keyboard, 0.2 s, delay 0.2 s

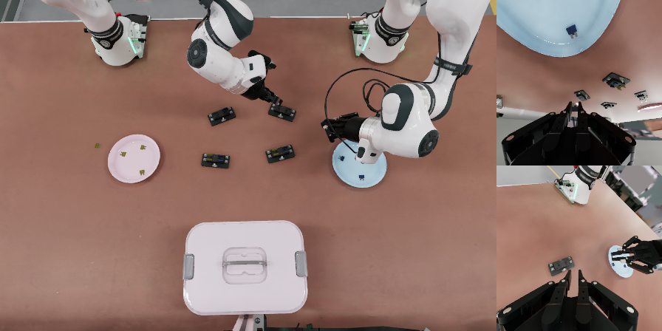R 71 888 554, 60 79 12, 63 -38 -68, 18. L 237 917 481, -48 71 52, -75 -3 -66, 16. Camera 1034, -2 94 35, 100 2 0

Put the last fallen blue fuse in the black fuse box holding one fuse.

R> x1 L> a20 w6 i2 j1 x16
